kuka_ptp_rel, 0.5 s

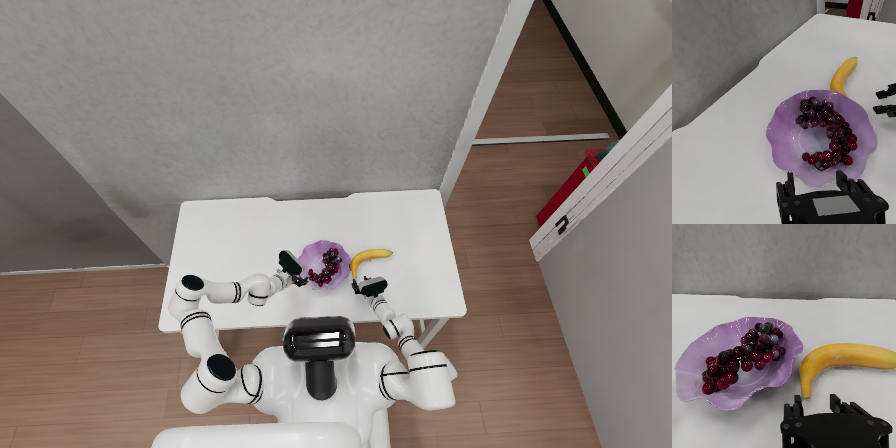R joints 9 121 -115 -60 11 8 12, 432 -131 48, 73 28 -62, 30 -95 -8, 40. L joints -60 -82 -10 -87 157 -33 -63, 435 104 132, 51 -27 -81, -68 -70 -20, 58. Camera -126 -43 1468, 50 0 -87, -2 -100 -1

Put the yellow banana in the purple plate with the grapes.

R: PTP_REL {A1 1.49, A2 2.10, A3 1.57, A4 6.13, A5 -2.39, A6 -5.31, A7 -1.72}
R: GRIP(39.0)
L: PTP_REL {A1 -4.29, A2 8.88, A3 8.71, A4 4.83, A5 -20.88, A6 17.01, A7 8.59}
L: GRIP(59.7)
